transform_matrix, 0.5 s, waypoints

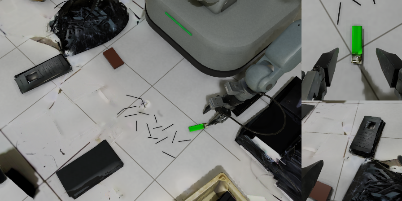R 299 -330 233, 78 23 -58, 27 -96 -2, 101. L 206 352 86, 43 -22 -88, -46 -89 -1, 54. Camera 787 575 1288, -34 -32 -88, -73 68 4
right matrix: 0.566 0.265 0.780 0.299 0.138 -0.964 0.228 -0.330 0.813 -0.022 -0.582 0.233; gripper: 0.101
left matrix: 0.777 -0.461 0.430 0.206 -0.406 -0.888 -0.217 0.352 0.481 -0.006 -0.876 0.086; gripper: 0.054

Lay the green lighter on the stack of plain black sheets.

left matrix: 0.782 -0.480 0.398 0.201 -0.427 -0.877 -0.218 0.359 0.454 0.001 -0.891 0.077; gripper: 0.052
